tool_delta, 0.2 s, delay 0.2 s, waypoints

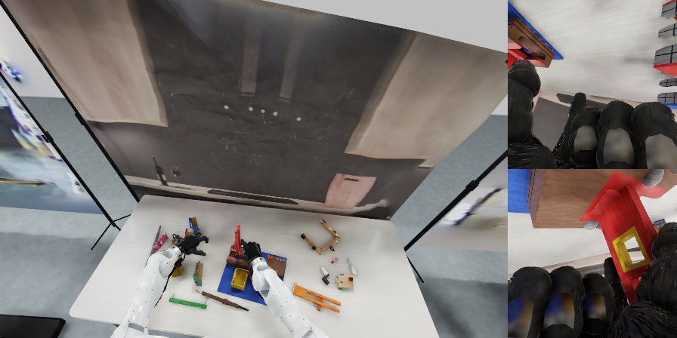R -55 1185 576, -80 56 20, -23 1 -97, 51, tips -17 -109 188, -17 -176 187, -4 -125 121, 9 -127 110, 20 -126 101. L -245 1177 587, 80 60 -5, 7 -1 100, 52, tips -9 110 191, -10 177 188, 1 125 124, 13 124 111, 23 124 101. Camera 1274, 1 71 71, 100 -1 0

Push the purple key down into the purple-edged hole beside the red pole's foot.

R501500477500500500506t499501500i499499500l500500500 L517479441501521510482t508509497i506492497
